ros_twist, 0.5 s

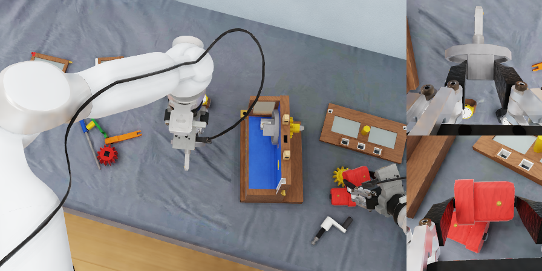R 520 -186 70, 48 50 -72, 60 -78 -15, 63. L 489 210 133, -9 -2 -100, -20 98 -1, 26. Camera 85 59 1417, 31 9 -95, 27 -96 0

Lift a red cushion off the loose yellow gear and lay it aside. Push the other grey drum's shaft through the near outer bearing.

right_twist: {linear: {x: 0.019, y: -0.052, z: -0.019}, angular: {x: -0.41, y: 0.29, z: 0.45}}
right_gripper: {position: 0.023}
left_twist: {linear: {x: -0.013, y: -0.052, z: 0.016}, angular: {x: -0.03, y: 0.30, z: 0.63}}
left_gripper: {position: 0.000}
